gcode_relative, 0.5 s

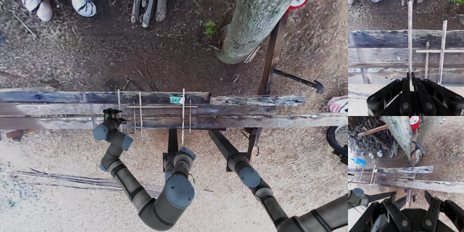R 288 -575 400, 32 38 -87, 12 -93 -36, 87. L 372 607 87, -1 1 -100, 0 -100 -1, 10. Camera 618 251 1147, -21 -1 -98, -1 -100 1

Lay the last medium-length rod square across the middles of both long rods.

T1 G91 G1 X0.0 Y0.0 Z0.0 A0.0 B0.0 C0.0 S87.6
T2 G91 G1 X17.7 Y-158.0 Z-0.7 A0.0 B-0.3 C0.0 S0.4
